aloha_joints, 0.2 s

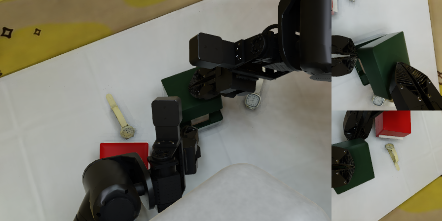R joints -91 -62 112 -124 -68 39 6, 375 -124 119, 18 47 -87, 93 -36 1, 0. L joints -7 14 -43 -116 73 57 61, 310 -89 51, 42 -36 -83, -37 -91 20, 0. Camera 159 15 1013, 21 -8 -97, -34 -94 0
[-0.114, 0.242, -0.758, -2.024, 1.268, 0.990, 1.066, 0.00, -1.582, -1.085, 1.957, -2.157, -1.191, 0.674, 0.102, 0.00]

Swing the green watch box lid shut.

[-0.105, 0.257, -0.806, -2.091, 1.338, 0.960, 1.164, 0.00, -1.564, -1.099, 1.971, -2.182, -1.179, 0.665, 0.078, 0.00]
